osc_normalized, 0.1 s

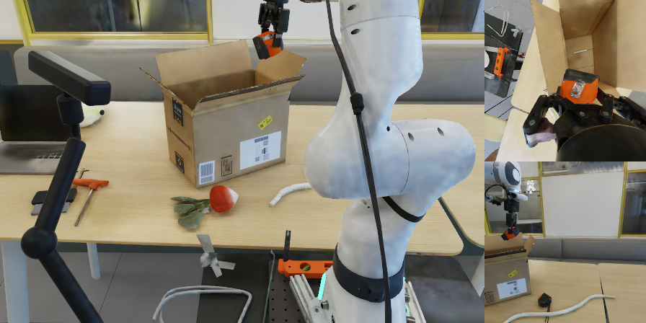R 655 175 402, -11 10 -99, 91 41 -6, 83. Camera -547 189 728, 86 5 -51, 5 -100 0

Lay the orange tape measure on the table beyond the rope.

[0.016, -0.075, 0.010, 0.005, -0.001, -0.038, 0.04]
